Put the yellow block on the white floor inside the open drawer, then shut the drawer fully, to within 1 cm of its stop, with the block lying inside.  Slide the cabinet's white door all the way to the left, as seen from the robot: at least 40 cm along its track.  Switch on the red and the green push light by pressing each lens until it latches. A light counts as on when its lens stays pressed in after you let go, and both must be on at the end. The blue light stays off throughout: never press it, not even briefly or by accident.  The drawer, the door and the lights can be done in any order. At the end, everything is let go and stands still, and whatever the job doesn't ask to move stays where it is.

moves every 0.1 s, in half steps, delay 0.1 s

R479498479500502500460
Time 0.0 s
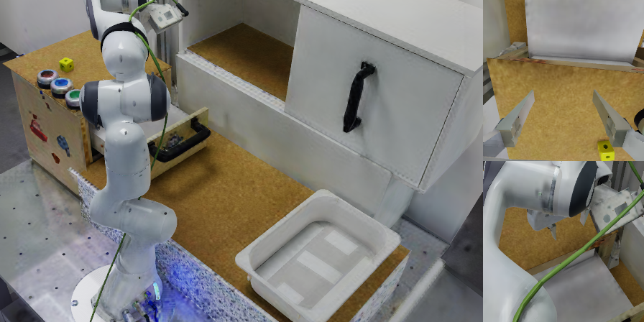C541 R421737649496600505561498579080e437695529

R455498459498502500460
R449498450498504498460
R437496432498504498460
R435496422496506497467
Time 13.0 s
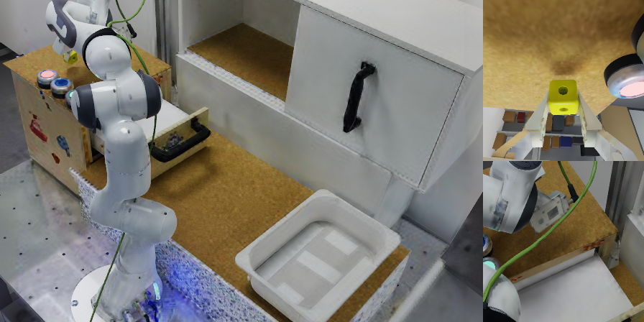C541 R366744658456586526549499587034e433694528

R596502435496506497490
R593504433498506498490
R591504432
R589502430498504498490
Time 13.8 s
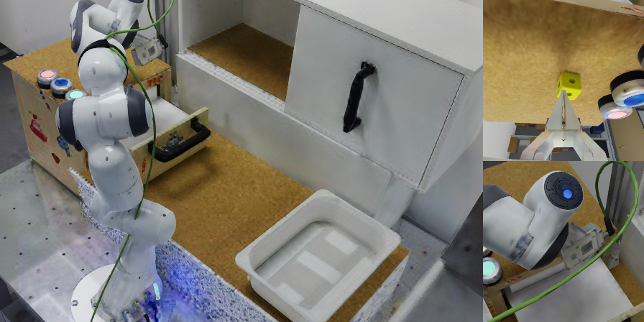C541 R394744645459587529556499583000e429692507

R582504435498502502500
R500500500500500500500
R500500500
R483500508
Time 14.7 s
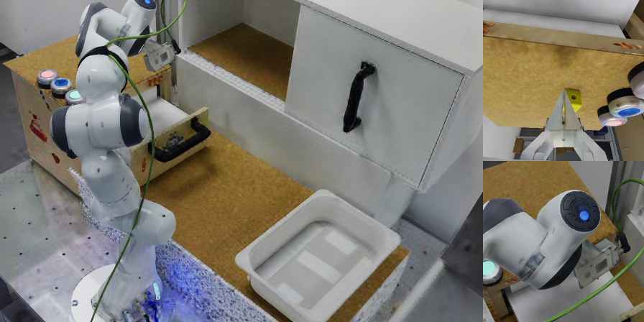C541 R404744640460587530558498581006e427693501

R436500521498528502540
R432502520498530502533
R443502518496528501519
R460504514496524499507
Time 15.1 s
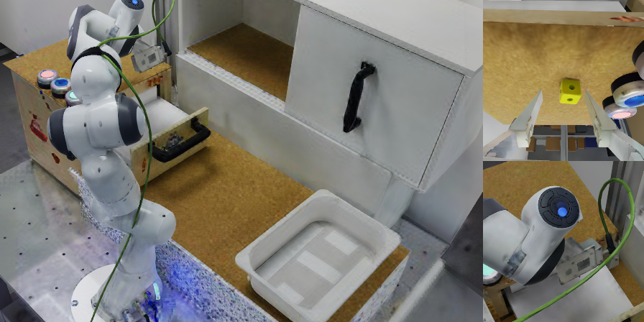C541 R395744642462586535567500574060e426693501

R474504512496520497500
R482502512496516497500
R484502512496514497500
R484502512496514497500
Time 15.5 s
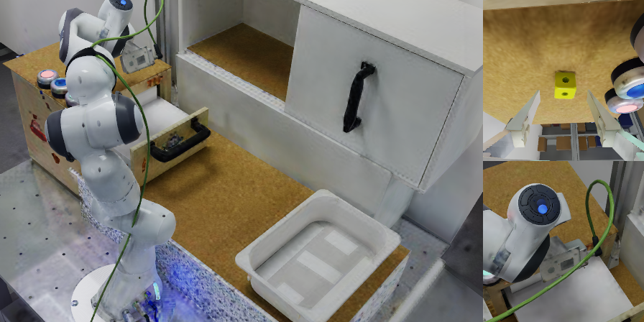C541 R390744643464586537573501568064e424693501

R482502512497514495500
R480502511499514496500
R484500512498510498500
R489500508498506498500
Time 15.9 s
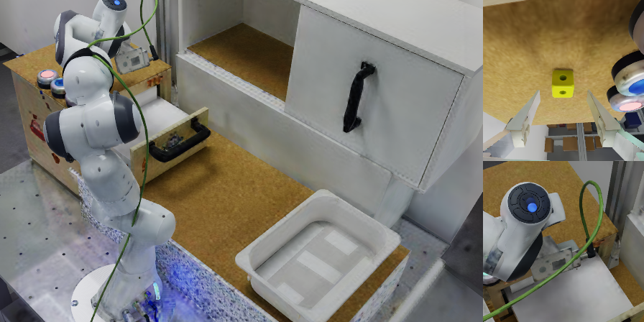C541 R388744644467586539577501564064e424693501

R497500508
R499500508
R499500508
R497500508
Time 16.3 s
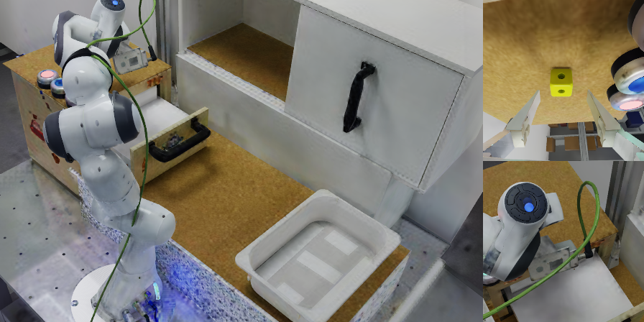C541 R388744644467586539577501563064e423693501

R495498507
R495496507
R495494507
R499496506
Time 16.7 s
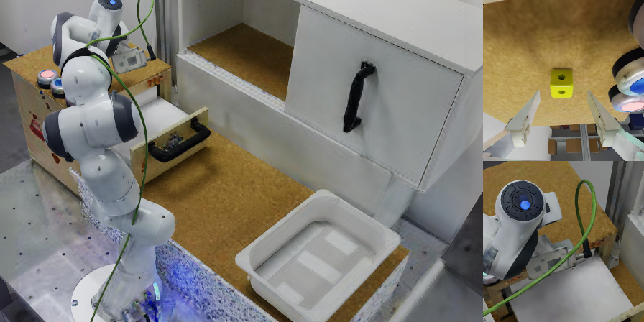C541 R387745645469587539578500562064e423693501

hold
hold
hold
hold
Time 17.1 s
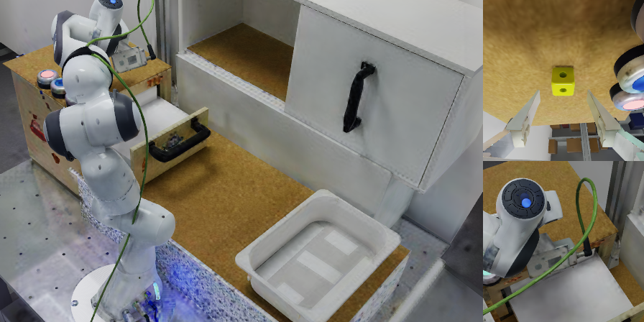C541 R387744645468586539578500562064e423693502

hold
R493512505
R488526512
R483536518
R483538520
R487536518
R492528515
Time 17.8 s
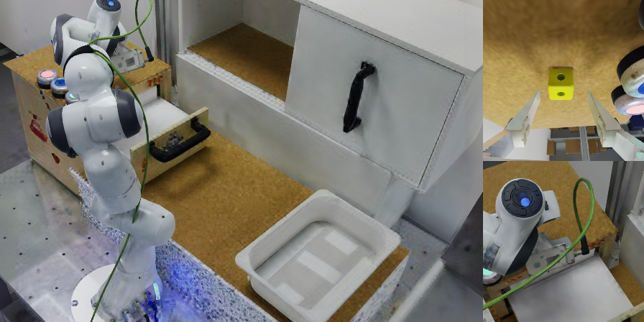C541 R385748648468587538578501563064e424693505

R496524512
R497520510
R497520508
R495520507
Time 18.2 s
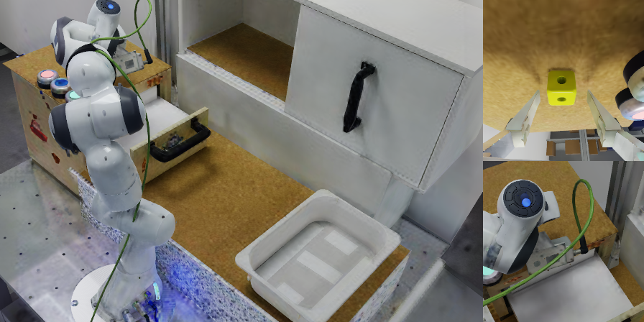C541 R383751650468587538578501563064e425693508

R495522507
R497520506
R500514502500502498460
R504510501500502498460
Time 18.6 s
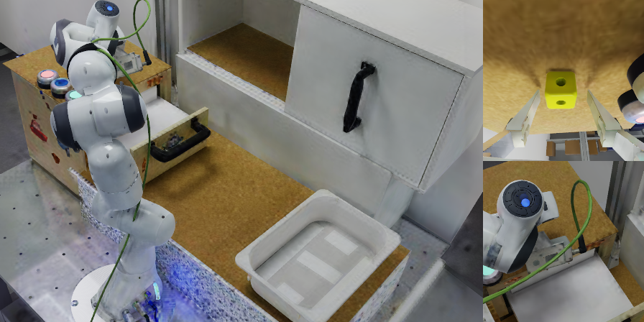C541 R382753651468587538578501563057e426693509

R504508499500502498460
R504506499502502500467
R502506498502502500467
R502506498502502500467
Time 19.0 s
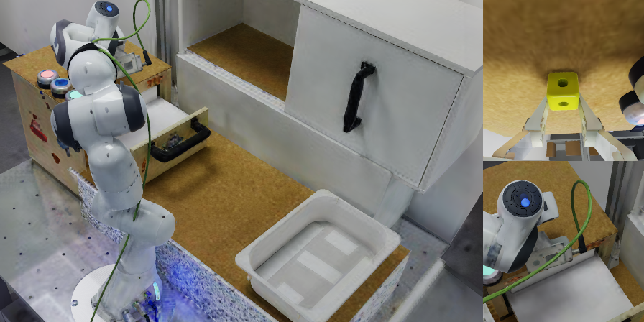C541 R382754651468587538578501563034e426693510

R502506498
R502506498
R503506496
R503506496
R503508496
R503506496
R503506496
R503508496
R503508496
R503506496
R503506496
R503506496
R503508496
R503508496
R503508496
R503508496
R503508496
R501506496
R501506494
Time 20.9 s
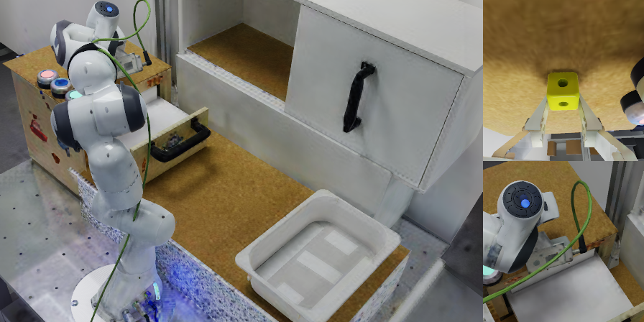C541 R383753651468586539578501563034e426693510

R501506494
R501506494
R501484494
R501462494
R519444483498498500490
R538430473498494500490
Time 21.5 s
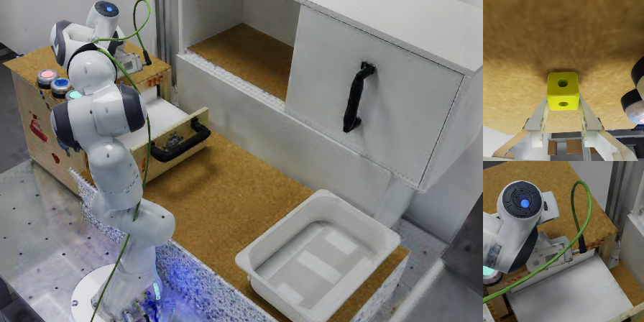C541 R383752651468586539578500562034e426693509

R565440459498492500490
R578456449498490500490
R581474441500488502490
R582488433500488502490
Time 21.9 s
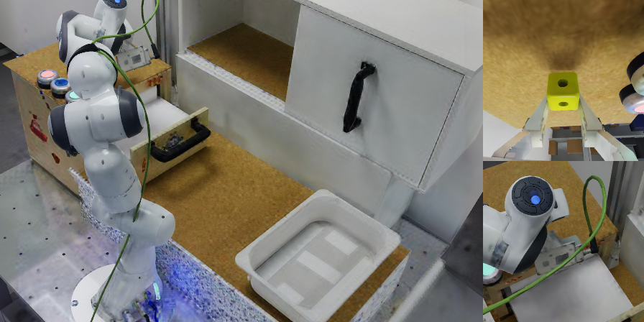C541 R392745648469587539578500563034e425693505

R581498429500488502490
R579500427500488502490
R575498426500488502490
R573498428502486502490
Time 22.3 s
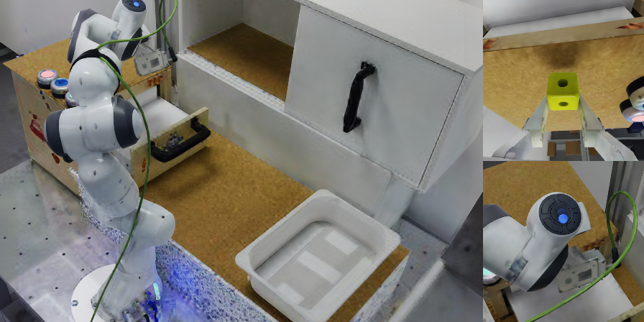C541 R406745642469587537577500564034e424694498

R571496427501486504490
R569504429501486504490
R567512431501486504490
R560532436501486506490
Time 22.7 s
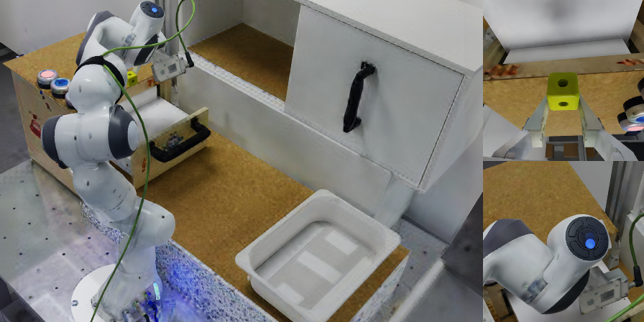C541 R419746634469588536575499566034e424695492

R551546441501484506490
R545558444503484507490
R535568451503484507490
R528572458503486507490
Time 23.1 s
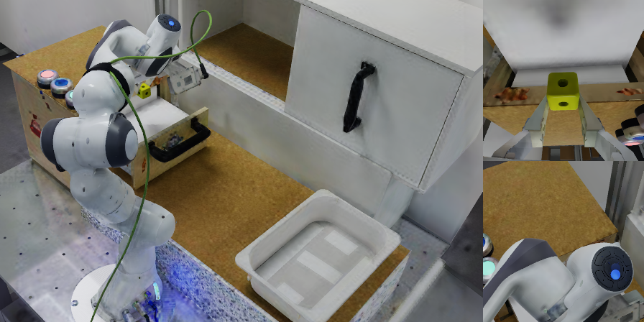C541 R429754627467588534572501569034e424695489

R516578470505488505490
R505584479505488505490
R498582486508488503490
R491558491507490505490
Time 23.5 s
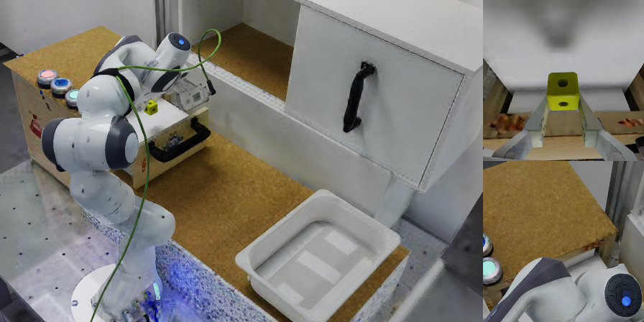C541 R434767623465588532570501572034e424695488

R488550496505490505490
R488540500505492505490
R488534502505492505490
R487532504505492505490
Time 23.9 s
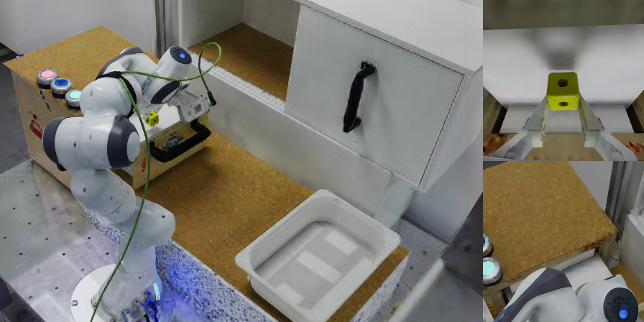C541 R435776621465588532569501573034e425695489

R487526504505492505490
R487522504505494505490
R487512504505494505490
R485510504505494505490
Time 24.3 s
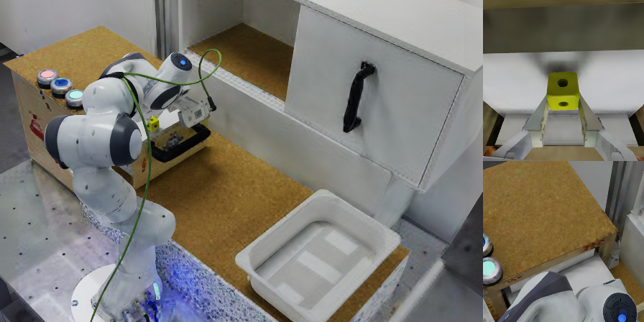C541 R435781621465588531568501573034e426695490

R485510504505494505490
R485510504505494505490
R485512504505494505490
R485512504505494505490
